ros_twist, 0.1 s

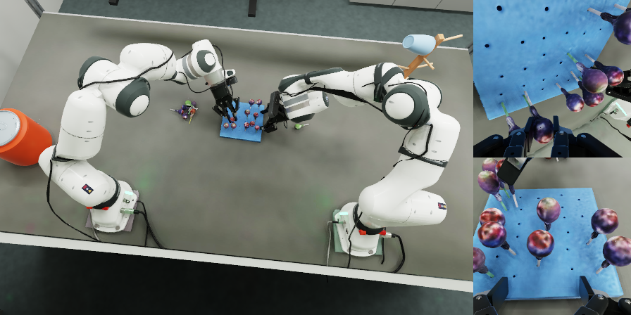R 430 -83 21, 5 67 -74, 100 -7 1, 84. L 393 48 81, -64 -46 -61, 16 -86 48, 26. Camera -200 -5 1206, 34 2 -94, 9 -100 2

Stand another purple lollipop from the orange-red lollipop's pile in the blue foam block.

right_twist: {linear: {x: 0.000, y: 0.000, z: 0.000}, angular: {x: 0.00, y: 0.00, z: 0.00}}
right_gripper: {position: 0.085}
left_twist: {linear: {x: -0.003, y: 0.001, z: -0.008}, angular: {x: 0.00, y: 0.00, z: 0.00}}
left_gripper: {position: 0.000}
